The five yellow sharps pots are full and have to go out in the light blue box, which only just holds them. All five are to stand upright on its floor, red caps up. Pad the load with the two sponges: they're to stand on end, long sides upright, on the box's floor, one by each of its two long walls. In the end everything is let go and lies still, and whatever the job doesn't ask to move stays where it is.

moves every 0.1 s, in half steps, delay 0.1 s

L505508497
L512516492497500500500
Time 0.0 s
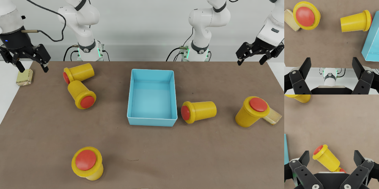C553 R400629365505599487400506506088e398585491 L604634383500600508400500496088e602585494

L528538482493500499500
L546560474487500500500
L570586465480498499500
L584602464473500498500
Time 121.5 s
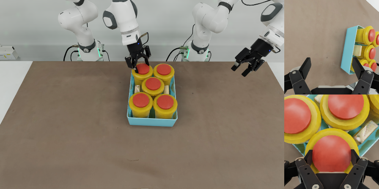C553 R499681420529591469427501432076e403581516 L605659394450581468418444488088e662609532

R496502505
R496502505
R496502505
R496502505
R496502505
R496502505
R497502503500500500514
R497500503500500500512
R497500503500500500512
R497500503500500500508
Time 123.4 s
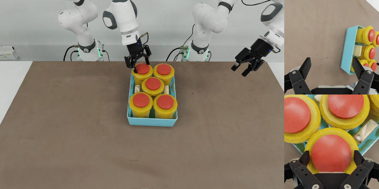C553 R498681420529591470427501432087e402581517 L605659394450581468418444488088e662609532

R486442520
R478414531
R469392571
R466380605
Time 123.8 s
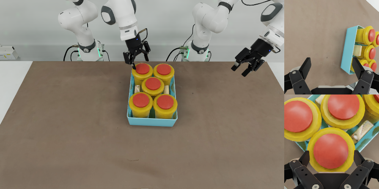C553 R496674422529590469426500432087e398581522 L605659394450581468418444488088e662609532

R465392633
R465412652
R469442641
R473462624
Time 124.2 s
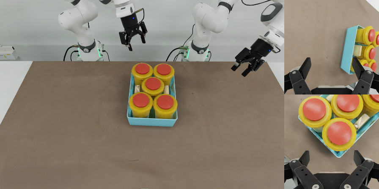C553 R492657439528591468426499432087e385584537 L605659394450581468418444488088e662609532

R481480589
R488492563
R497500537
R503504524
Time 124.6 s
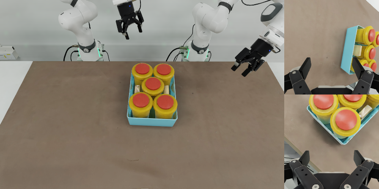C553 R488653451528590467426499433087e376589547 L605659394450581468418444488088e662609532

R507504516
R508504515
R510502513
R510502513
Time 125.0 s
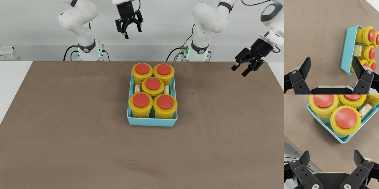C553 R487653452529590467426499433087e375590548 L605659394450581468418444488088e662609532

R508502512
R505500507
hold
hold
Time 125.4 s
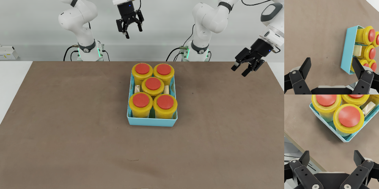C553 R488654454529591469426501433087e375590548 L605659394450581468418444488088e662609532

hold
R500498497
R500498497
R500498497
R500498497
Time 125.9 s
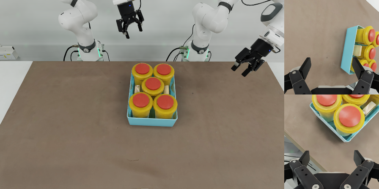C553 R488654454529591469426501432087e375590548 L605659394450581468418444488088e662609532

R500498497
R500498497
R500498497
R500498497
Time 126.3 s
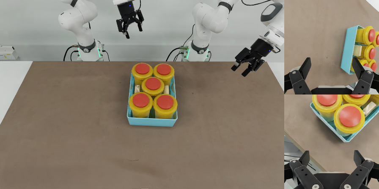C553 R489654454529591469427501432087e375590548 L605659394450581468418444488088e662609532

R500498497
hold
hold
hold
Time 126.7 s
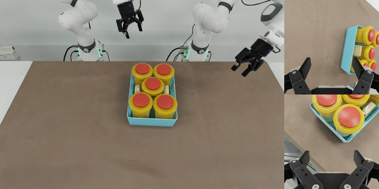C553 R488653454529591469427501432087e376590548 L605659394450581468418444488088e662609532

hold
hold
hold
hold
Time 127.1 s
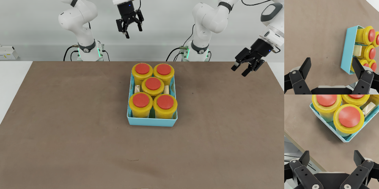C553 R488653454529591469427501432087e376590548 L605659394450581468418444488088e662609532

hold
hold
hold
hold
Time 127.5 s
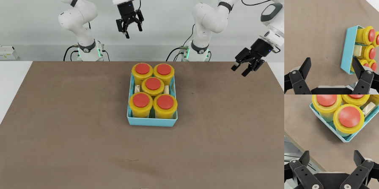C553 R488653454529591469427501432087e376590548 L605659394450581468418444488088e662609532

done
